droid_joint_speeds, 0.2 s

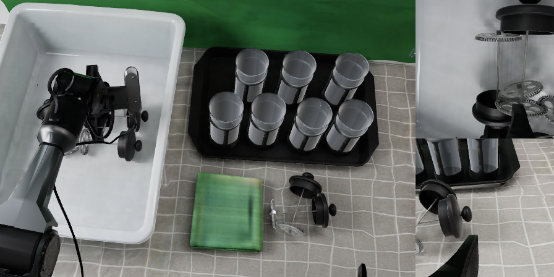R joints -1 0 1 0 22 3, 176 -296 134, 94 0 -33, -2 -100 -4, 100. L joints -7 108 -95 7 61 71, 458 272 152, 35 8 -93, -92 -17 -36, 33. Camera 14 21 1014, 42 3 -91, 8 -100 0

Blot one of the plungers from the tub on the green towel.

[0.00, 0.00, 0.00, 0.00, 0.00, 0.00, 0.00, -0.02, 0.12, -0.12, 0.02, 0.07, 0.04, 0.68]
